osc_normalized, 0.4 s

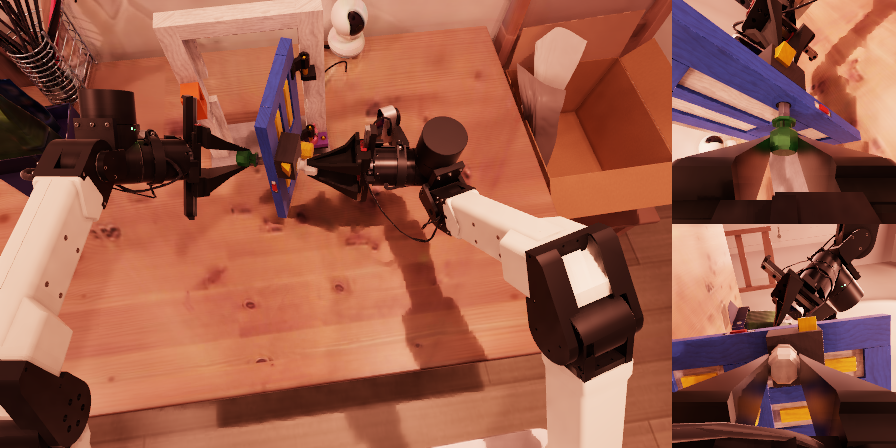R 490 -30 193, 13 99 3, 12 -5 99, 24. L 524 80 197, 23 -83 -50, -69 22 -69, 24. Camera 152 -4 752, 40 -7 -91, -16 -99 0

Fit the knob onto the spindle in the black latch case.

[-0.008, 0.004, -0.001, -0.001, -0.016, 0.001, 1.00, -0.007, -0.022, -0.002, 0.000, 0.002, -0.001, 1.00]
